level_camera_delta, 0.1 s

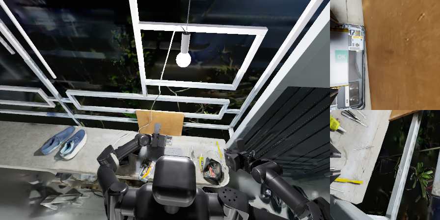R 429 992 416, -20 71 67, 96 0 28, 17. L -57 1150 590, 11 85 51, 98 -1 -18, 88. Camera 1199, 0 79 62, 100 0 0

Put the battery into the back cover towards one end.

R500500500500500500501 L496516530500500501485
